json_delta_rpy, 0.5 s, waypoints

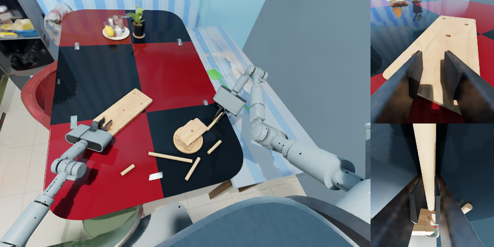R 518 -535 20, -17 41 -90, -92 -38 0, 14. L 709 7 34, 68 -59 -44, -66 -75 -1, 30. Base. Head -29 60. Camera 168 -27 812, 42 -35 -84, -46 -88 14

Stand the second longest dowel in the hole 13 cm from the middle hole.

{"right": {"position": {"x": 4.6, "y": -6.0, "z": 86.7}, "rotation": {"roll": -8.2, "pitch": -3.3, "yaw": 9.4}, "grip": 0.00}, "left": {"position": {"x": 0.1, "y": 0.0, "z": 0.0}, "rotation": {"roll": 0.1, "pitch": 0.1, "yaw": 0.0}, "grip": 0.35}, "head": {"pan": 0.1, "tilt": 0.0}}
